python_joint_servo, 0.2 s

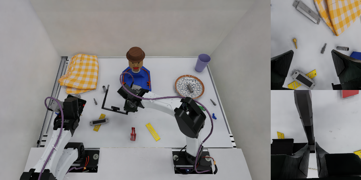R joints 54 109 82 -38 11 61, 261 50 71, 37 23 -90, -12 -95 -29, 12. L joints -1 45 24 -20 -26 -62, 255 346 103, 68 43 -59, 73 -45 52, 96. Camera -139 -17 935, 53 2 -85, 1 -100 -2
right.servo_j([0.936, 1.909, 1.428, -0.659, 0.184, 1.071])
right.gripper.move(0.012)
left.servo_j([-0.021, 0.789, 0.423, -0.350, -0.449, -1.074])
left.gripper.move(0.096)

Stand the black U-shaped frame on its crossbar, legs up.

right.servo_j([0.970, 1.775, 1.294, -0.446, 0.425, 0.909])
right.gripper.move(0.000)
